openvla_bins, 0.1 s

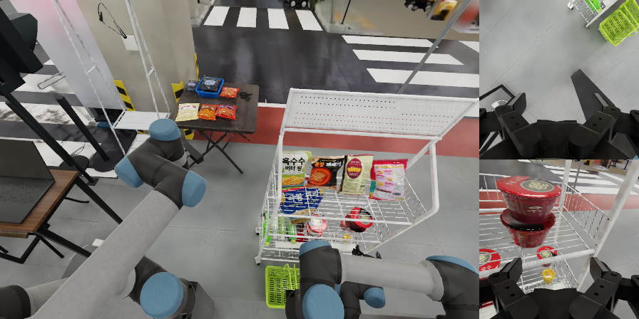R 686 487 1062, 43 -32 84, 90 24 -37, 85. L -211 104 757, -2 65 76, 70 55 -45, 85. Camera 956, 2 -65 -76

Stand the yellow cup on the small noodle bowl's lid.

135 138 149 128 129 132 255 128 128 128 128 128 128 255
